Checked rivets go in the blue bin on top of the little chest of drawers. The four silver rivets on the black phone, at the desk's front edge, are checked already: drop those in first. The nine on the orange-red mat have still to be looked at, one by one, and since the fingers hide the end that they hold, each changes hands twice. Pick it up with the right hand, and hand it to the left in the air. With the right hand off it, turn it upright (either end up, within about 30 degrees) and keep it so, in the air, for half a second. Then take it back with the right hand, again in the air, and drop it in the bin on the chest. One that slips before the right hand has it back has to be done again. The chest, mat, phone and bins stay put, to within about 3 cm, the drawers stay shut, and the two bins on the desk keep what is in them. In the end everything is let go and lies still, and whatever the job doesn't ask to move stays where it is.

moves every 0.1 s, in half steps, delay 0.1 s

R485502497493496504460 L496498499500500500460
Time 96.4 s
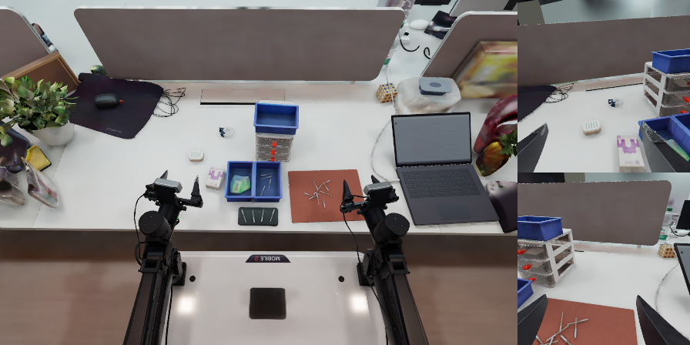C560 R579691355482503598598500518088 L444688357518499598598504482087

R468502493483492508460 L489496498500500500460
R442506487461488517460 L483494498500502500460
R424510483446486523460 L480488494502502500469
R421522479432488524473 L487488495502504500482
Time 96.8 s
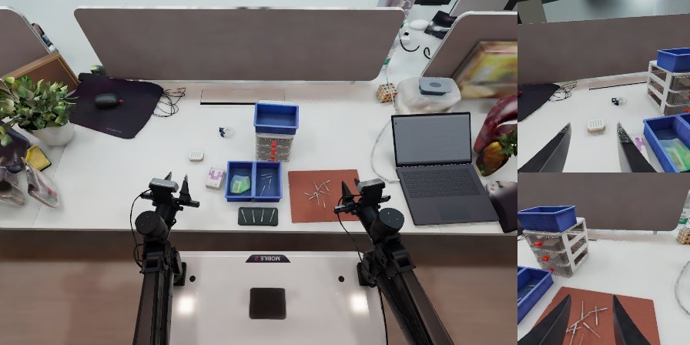C560 R569693353472519594596510527033 L441688357516500599599504484034

R423526479423492522490 L493490496502504500494
R425528478419496515500 L500492498
R427530478418500509500 L504490499
R427534476418504501500 L504490499
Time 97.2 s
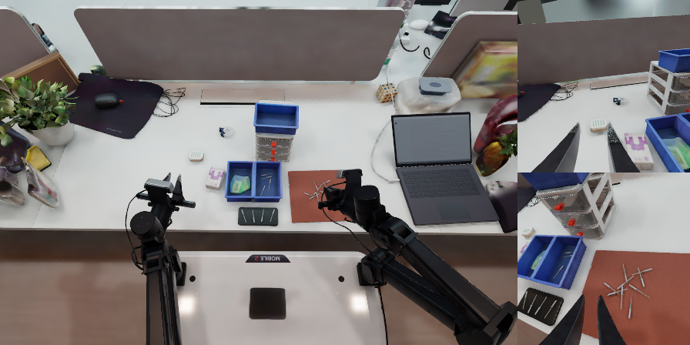C560 R553698349462558572592532523015 L439687357517500599598504483023

R426534474421508494500 L500490500
R423538471424512483500 L500492500
R423538471426514474500 L501492498
R421544469434518464500 L501492498
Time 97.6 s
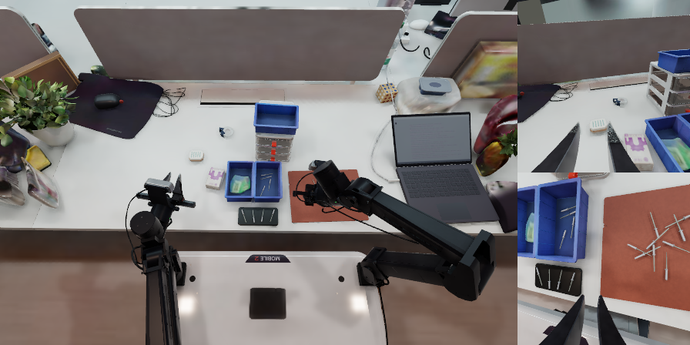C560 R537705345470589534595531502015 L439687357517499598598504483023

R421548467440520454500
R424550466458518459500
R429548469472516468500
R452532478487510480500
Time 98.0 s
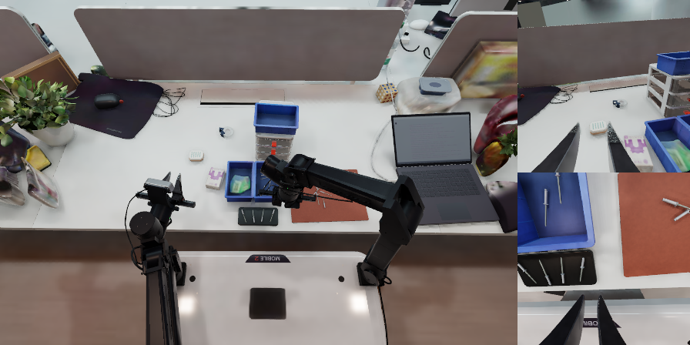C560 R519715340495600503599505487015 L439686357518498598598504482023

R470522486496506491500
R490506494
hold
R502496501
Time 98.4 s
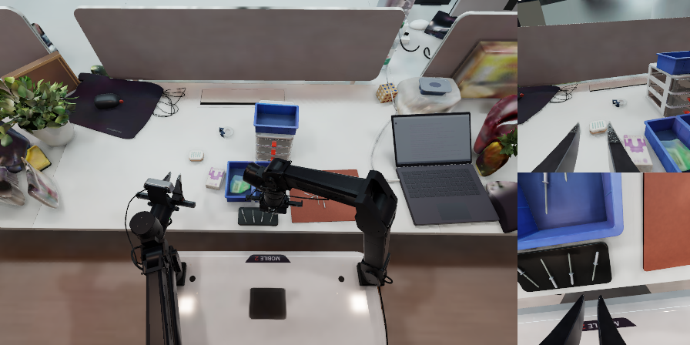C560 R513719338501600499599499484015 L440686357518499598598504482023

R504496501
R504496501
R504498501
hold
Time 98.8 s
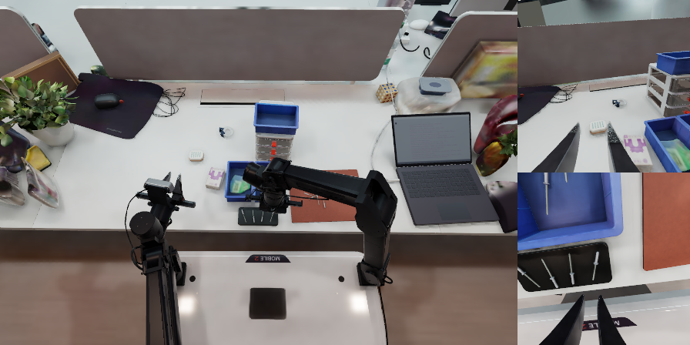C560 R513719338501600499599499484015 L440686357518499598598504482023

hold
hold
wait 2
R500508500500504500500
R498516500500508500500
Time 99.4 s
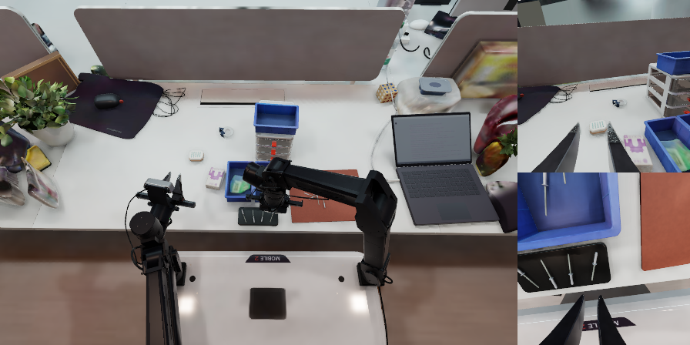C560 R514719338502600499599498483015 L440686357518499598598504482023

R497536503500518500500
R495552503500528502500
R495548503500524502500
R495534505500516502500
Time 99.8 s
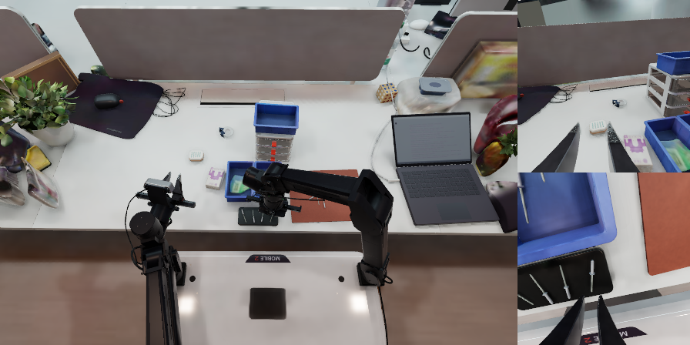C560 R514726338503600499596497472015 L440686357518499598598504482023

R497528503500508502500
R498530500
R498524500
R499518502
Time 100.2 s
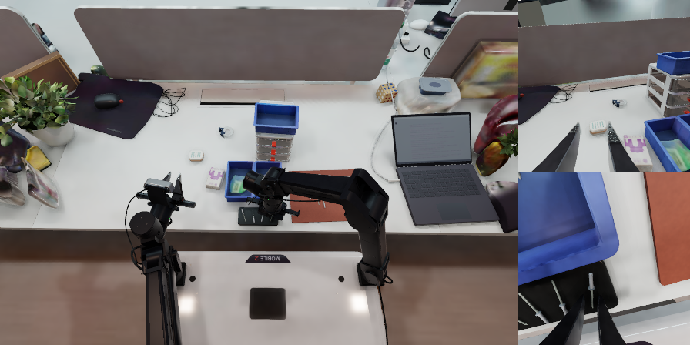C560 R513731338502600499595497468015 L440686357518499598598504482023

R500510502
R500506502
R500506500
R500506500
R500506500
R500506500
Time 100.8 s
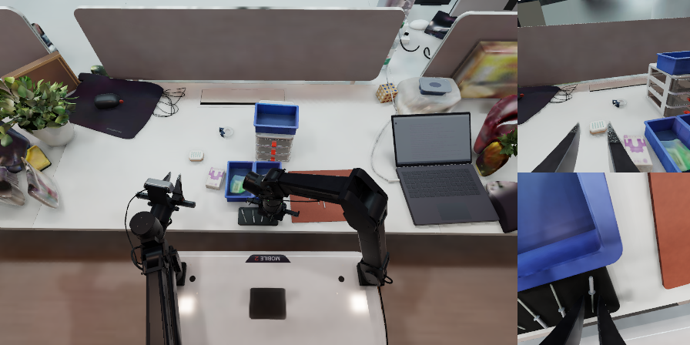C560 R513732338502600499595498468015 L440686357518499598598504482023

R498506500
R498506500
R498506500
R498504500
R498504500
R500506500
R500506500
R498506500500500500485
R498506500500500500485
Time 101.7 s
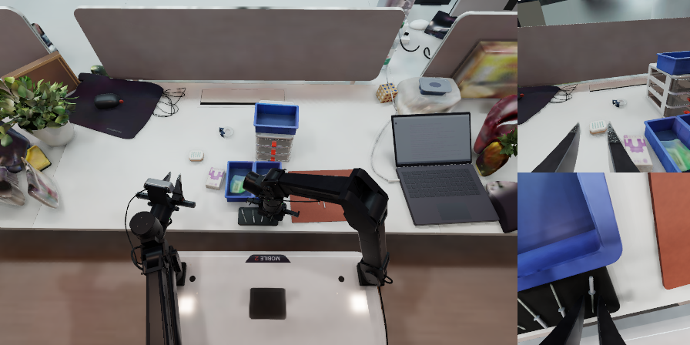C560 R513732338501600500595499468009 L440686357518499598598504482023

R505506497
R503506497
R504488499
R504470501
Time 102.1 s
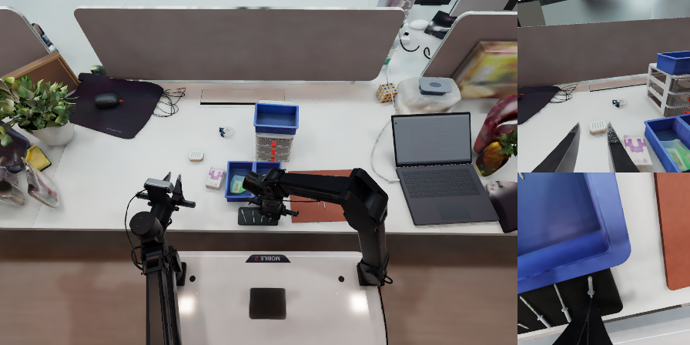C560 R512732338501600500595499468001 L440686357518499598598504482023

R507424511502494501500
R502384524507490504500
R502362545517478510500
R508368554523468509500
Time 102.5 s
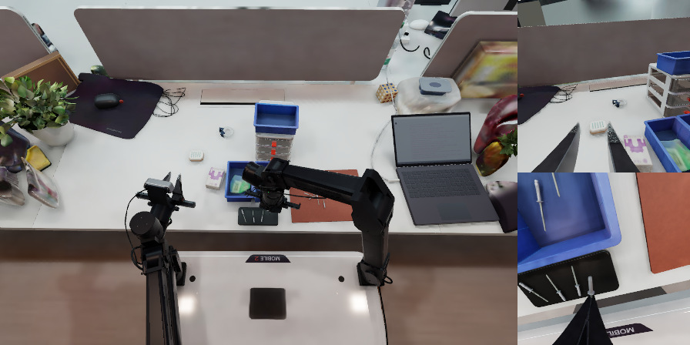C560 R512718341499600502596501472001 L440686357518499598598504482023

R511376567529460510500
R509380576533456511500
R509386584539454509500
R509390590541452507500
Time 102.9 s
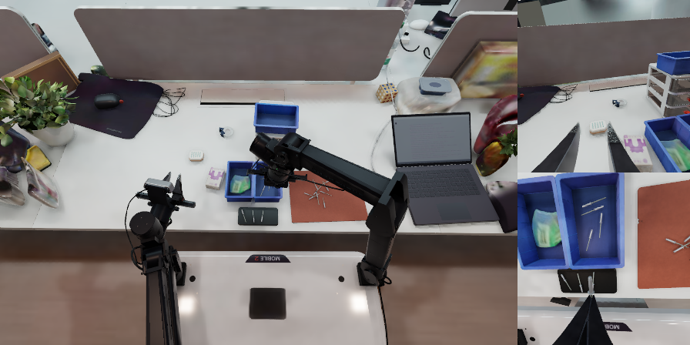C560 R513694357488597521599512499001 L440686357518499598598504482023

R507398599544452504500
R506404605546452504500
R504414614546456502500
R503422620545458500500
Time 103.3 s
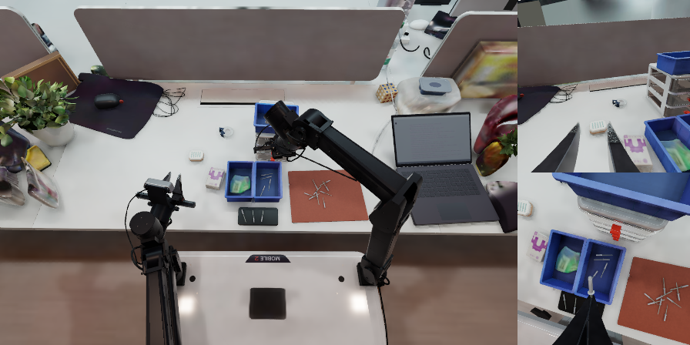C560 R515679375479590539596511526001 L440686357518499598598504482023

R501448627541462499500
R500464631539464499500
R498498613527474502500
R497522591519484502500
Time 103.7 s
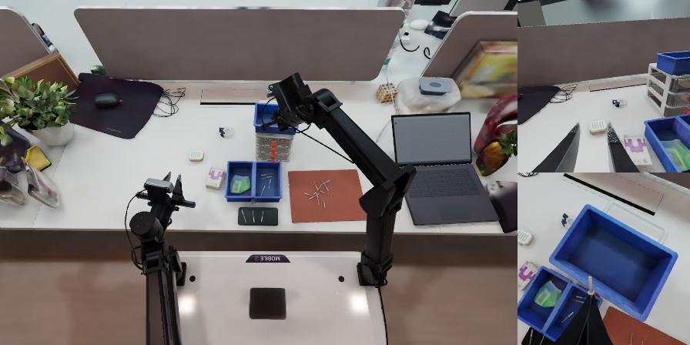C560 R518675400471580552589502546001 L440686357518499598598504482023

R495524557511490504500
R488514529507492504500
R488494511508496506500
R489484507508498506500
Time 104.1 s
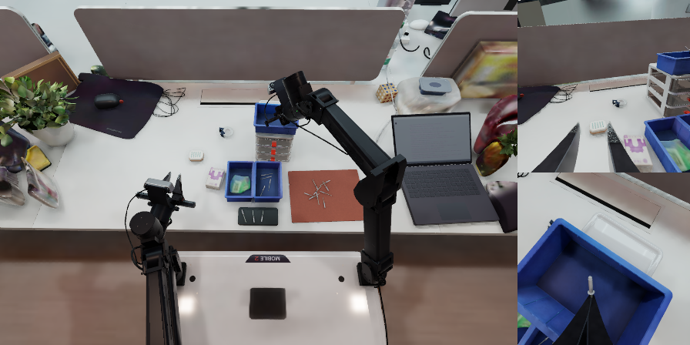C560 R519682410470579554587499550001 L440686357518499598598504482023

R491478504505498505500
R492474502505498505500
R494476501505496505500
R494480499505496503500
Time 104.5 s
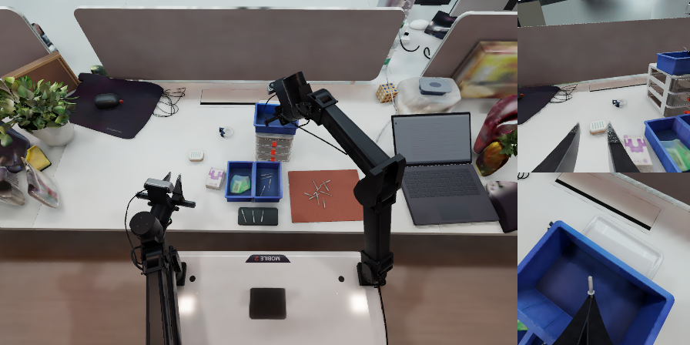C560 R519682410469578554587499550001 L440686357518499598598504482023

R494482499
R496484501
R496486501
R499492502
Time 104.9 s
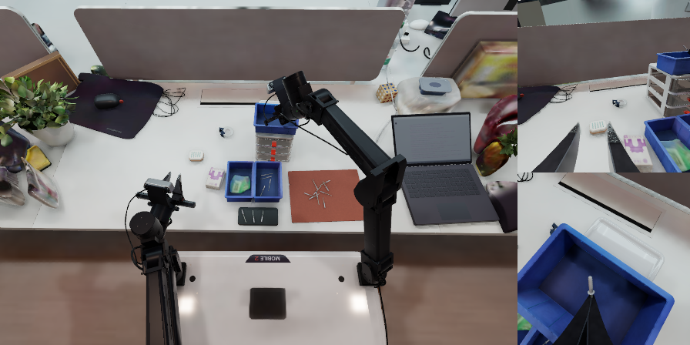C560 R518681410468577555586499551001 L440686357518499598598504482023

hold
hold
hold
R500498500500500502514
R500498500500500502514
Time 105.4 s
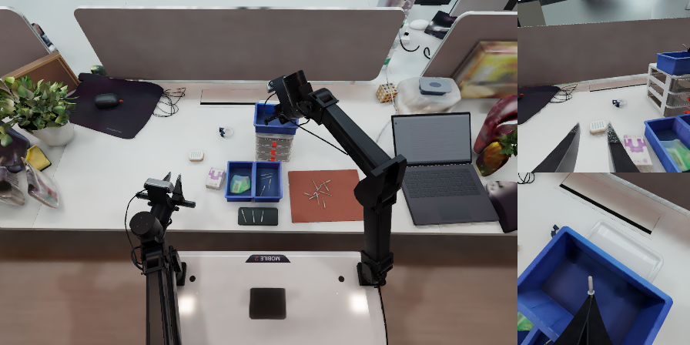C560 R518680410468577555586500551002 L440686357518499598598504482023

R499486488500502500509
R498476476
R490476432487508499500
R484480397477514499500
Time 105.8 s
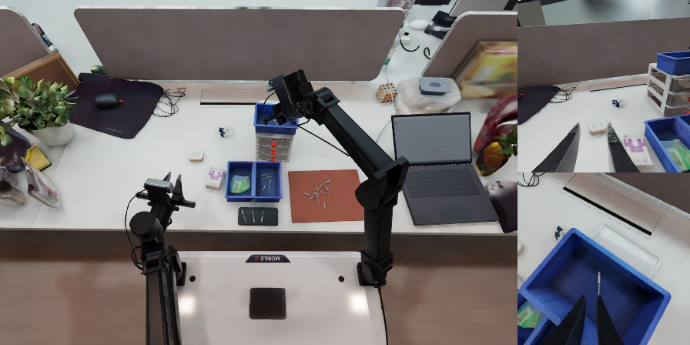C560 R517677407467577555586500551013 L440686357518499598598504482023

R479512374467522499500
R482540369462528496500
R487564374457534493500
R490572379457536492500
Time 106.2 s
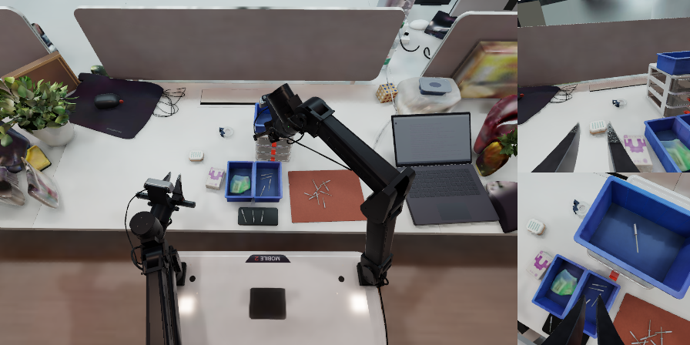C560 R510679381474587541592509538013 L440686357518499598598504482023

R492578385459540491500
R492580387458542489500
R493586391460542487500
R492594395461542484500
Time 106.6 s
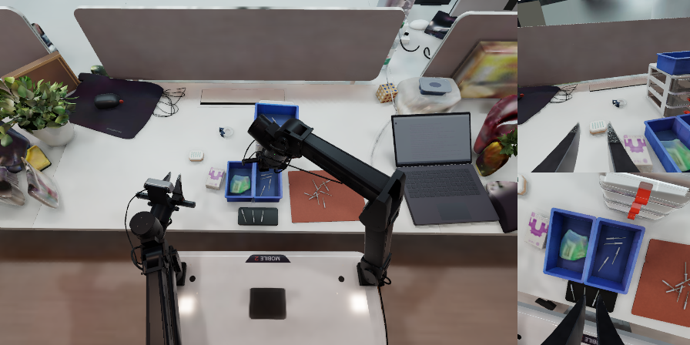C560 R507691362485596525598511516013 L440686357518499598598504482023

R493606399463540484500
R492610403465538483500
R492604422474530485500
R493598436481524488500
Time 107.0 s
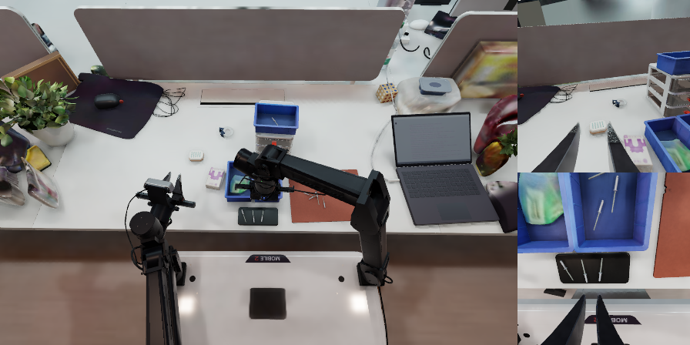C560 R505710343497600506600504493013 L440686357518499598598504482023

R499572461490516492500
R501550477495508495500
R504526491499504496500
R507516494499502494500
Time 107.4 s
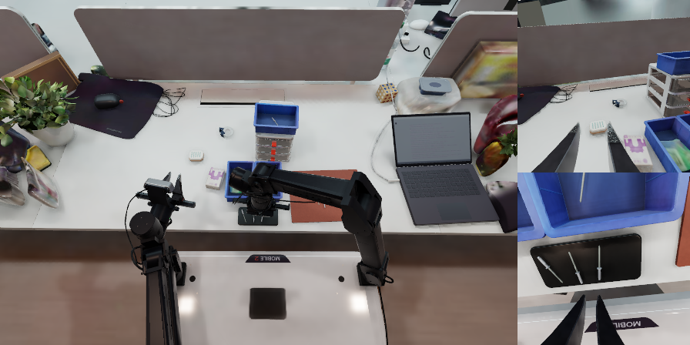C560 R503721336499600500599501485013 L440686357518499598598504482023

R509510496499502494500
R511510495499502494500
R511510495499500494500
R511508495498500492500
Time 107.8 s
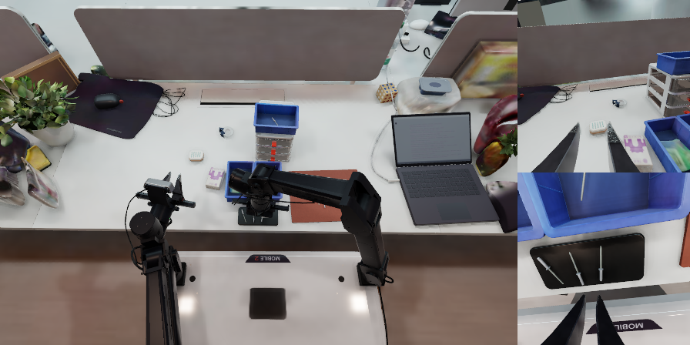C560 R503722336499600500599501484013 L440686357518499598598504482023

R509506496499500494500
R508504498
R504502501
hold
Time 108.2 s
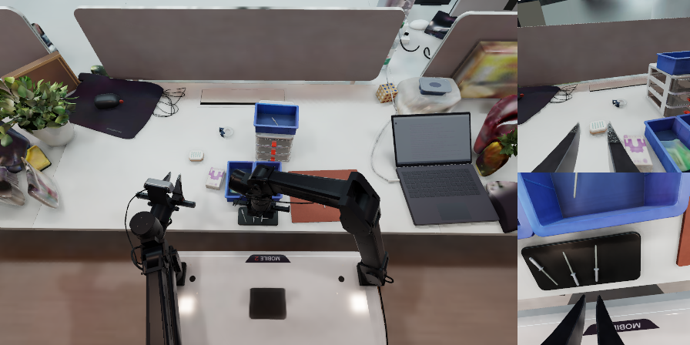C560 R504723335501600500599499484013 L440686357518499598598504482023

hold
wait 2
R502510500
R502522500
R498532500
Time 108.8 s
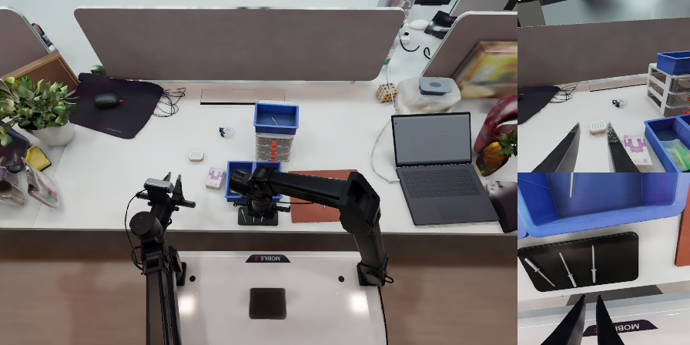C560 R505724335502600499599497484013 L440686357518499598598504482023

R497538503
R497536503
R495530503
R495520503
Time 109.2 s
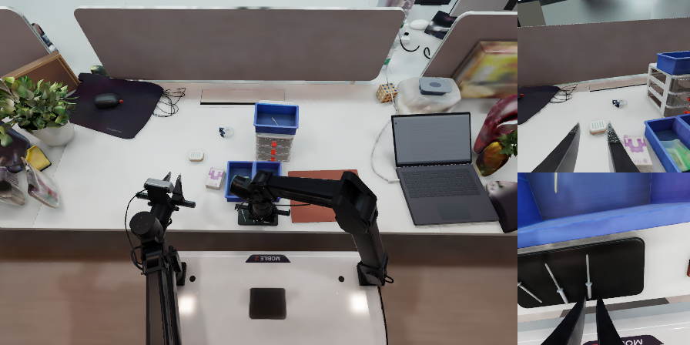C560 R505730335503600499599497484013 L440686357518499598598504482023

R495514503
R497508503500498502487
R497506503500498502487
R502506500
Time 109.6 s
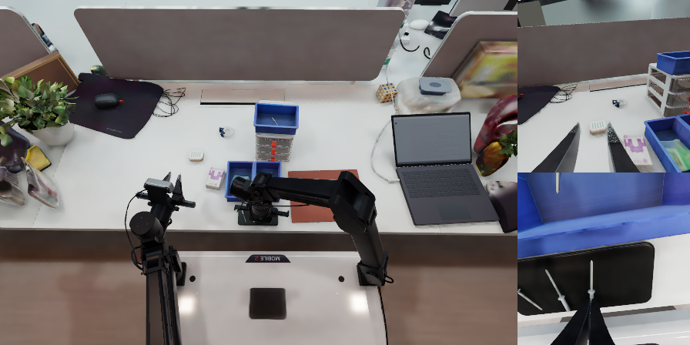C560 R504732335501600500599499484002 L440686357518499598598504482023

R502506500
R502486501
R502466501
R504418509502496501499
R503376520507494504499
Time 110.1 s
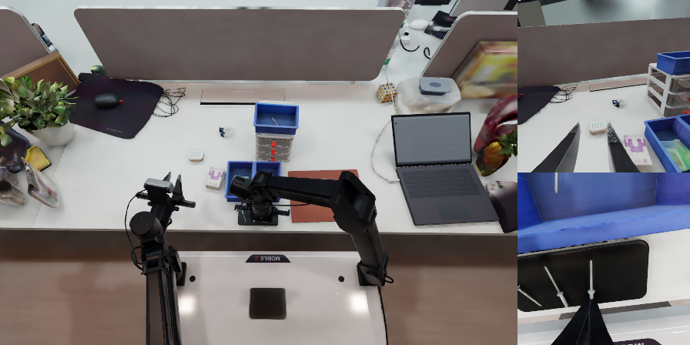C560 R505729335503600499599497485002 L440686357518499598598504482023

R506354536516484509499
R515358546523476509499
R521366563529470510499
R522372577533468511499
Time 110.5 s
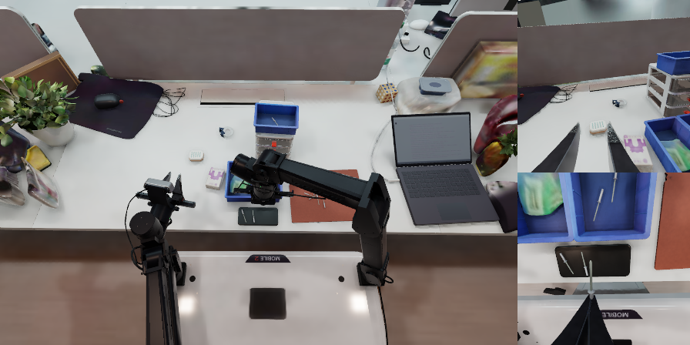C560 R505700344494599512600506498002 L440686357518499598598504482023

R525382591535464510499
R525390599539462509499
R528404611541462507499
R526412619543464507499
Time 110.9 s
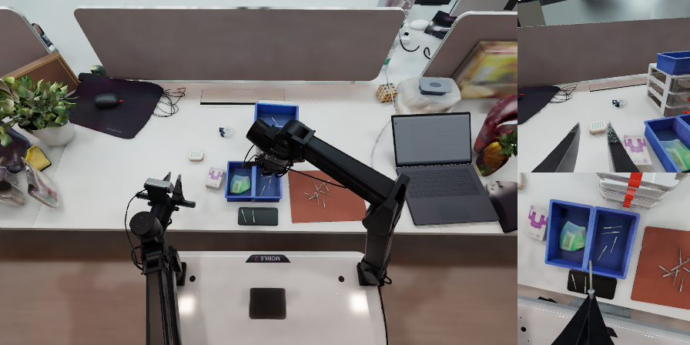C560 R510683361485594529598510518002 L440686357518499598598504482023

R524428630545466506499
R523438636545466506499
R522466641540468505499
R519490643538470504499
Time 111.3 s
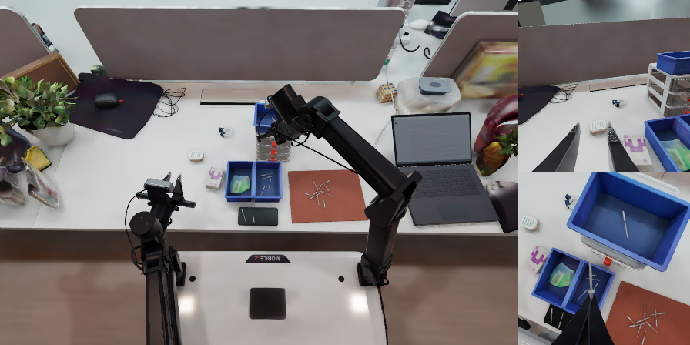C560 R517673386476584548592505538002 L440686357518499598598504482023

R513524618525480502499
R508542595515486505499
R499536560510492506499
R491522533508494506499
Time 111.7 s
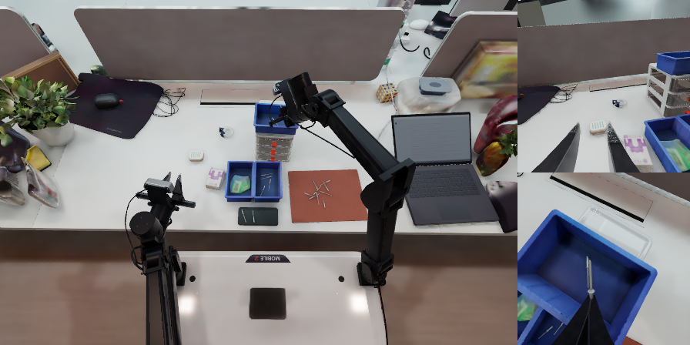C560 R523681407473579555589499546002 L440686357518499598598504482023

R487498515508496506499
R488488509506496507499
R489484507505496505499
R491486504505496505499
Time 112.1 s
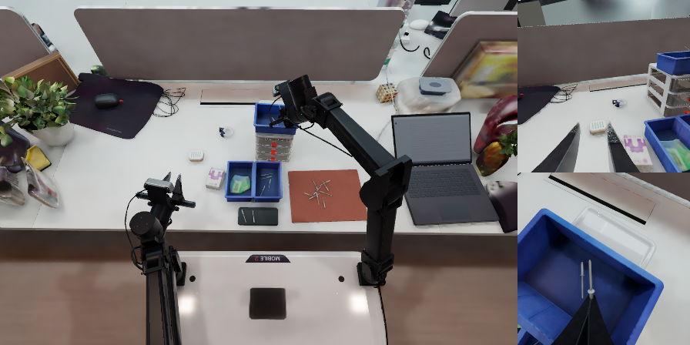C560 R523684409471578555588499548002 L440686357518499598598504482023

R493484506505498505499
R493484506505498505499
R495486503
R497488503
